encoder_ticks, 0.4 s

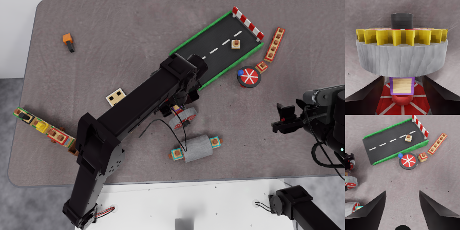R joints 10 51 66 -60 0 0, 244 -260 260, 68 12 -73, 17 -99 -1, 49. L joints -43 130 115 -75 -2 -71, 323 5 59, 0 2 -100, 47 -88 -2, 56. Camera 76 32 765, 30 -1 -95, -5 -100 0
2165,2633,2795,1366,2047,2052,49,1554,3526,3353,1195,2026,1240,56

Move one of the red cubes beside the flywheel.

2165,2633,2795,1366,2047,2052,49,1594,3437,3392,1116,2045,1398,57
